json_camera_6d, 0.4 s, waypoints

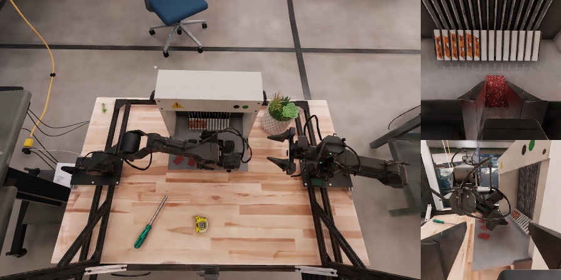R 222 28 784, -99 -15 7, 17 -88 45, 80. L 4 0 913, 3 -44 90, 100 3 -2, 25. Camera 932, 1 -41 -91
{"right": {"position": [0.222, 0.028, 0.784], "rotation": [0.011, -0.459, -0.889, 0.167, -0.875, 0.454], "gripper": 0.080}, "left": {"position": [0.004, 0.000, 0.913], "rotation": [0.021, -0.897, -0.441, 0.999, 0.032, -0.018], "gripper": 0.025}}

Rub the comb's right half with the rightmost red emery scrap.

{"right": {"position": [0.198, 0.025, 0.803], "rotation": [-0.060, -0.555, -0.830, 0.409, -0.772, 0.487], "gripper": 0.070}, "left": {"position": [0.006, 0.011, 0.930], "rotation": [0.006, -0.902, -0.431, 1.000, 0.009, -0.005], "gripper": 0.000}}
